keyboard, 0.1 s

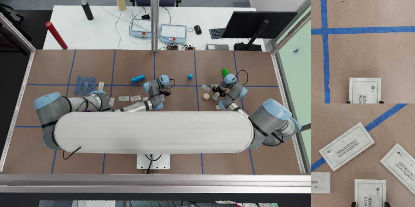R 567 1518 651, 0 100 0, 80 0 -60, 46. L 76 1518 637, 0 100 0, 100 0 -5, 45. Camera 1564, 1 94 35, 100 -1 0

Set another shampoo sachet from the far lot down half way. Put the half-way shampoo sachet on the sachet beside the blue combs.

R> a25 q2 x21 L> a30 w6 x22
